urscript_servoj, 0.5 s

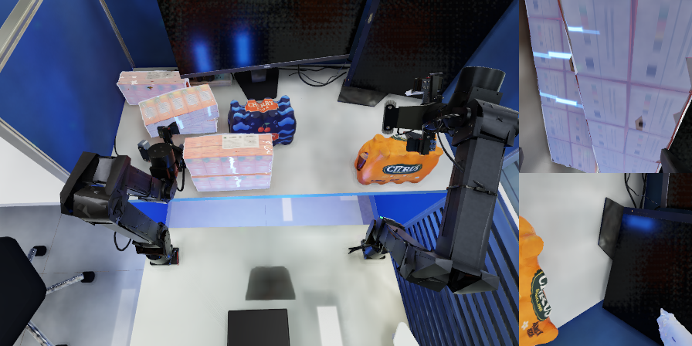R joints -20 54 78 -68 -16 -106, 252 -344 309, 70 0 -72, 72 1 70, 88. L joints -6 84 12 58 -7 -94, 357 280 91, 95 2 -30, 30 5 95, 86. Camera -181 38 828, 47 -2 -88, -3 -100 1
servoj([-0.3568, 0.9507, 1.3591, -1.1879, -0.2719, -1.8422]) # right
rq_move(0) # right
servoj([-0.1081, 1.4598, 0.2086, 1.0070, -0.1265, -1.6328]) # left
rq_move(4) # left

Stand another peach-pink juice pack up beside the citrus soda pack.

servoj([-0.1018, 1.4571, 0.2148, 1.0931, -0.1598, -1.6501]) # left
rq_move(1) # left
